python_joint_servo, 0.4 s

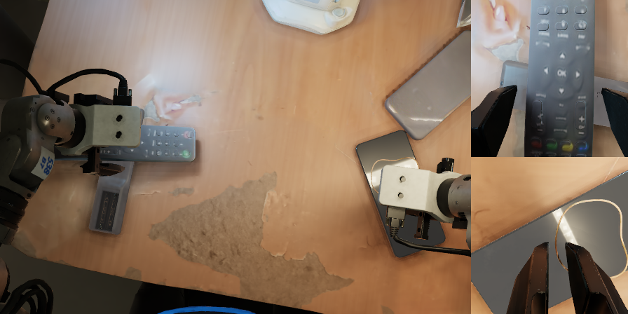R joints -7 -64 10 -2 2 10 69, 199 -245 27, 6 36 -93, 99 -16 0, 13. L joints -48 58 -41 9 -3 19 -71, 279 144 34, -1 -43 -90, -100 3 0, 69. Camera 150 0 861, 13 -2 -99, -1 -100 2
right.servo_j([-0.130, -1.116, 0.178, -0.034, 0.026, 0.170, 1.206])
right.gripper.move(0.013)
left.servo_j([-0.841, 1.011, -0.711, 0.160, -0.055, 0.329, -1.232])
left.gripper.move(0.069)

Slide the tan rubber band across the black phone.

right.servo_j([-0.143, -1.090, 0.202, 0.001, 0.011, 0.147, 1.196])
left.servo_j([-0.836, 1.001, -0.723, 0.173, -0.042, 0.320, -1.223])
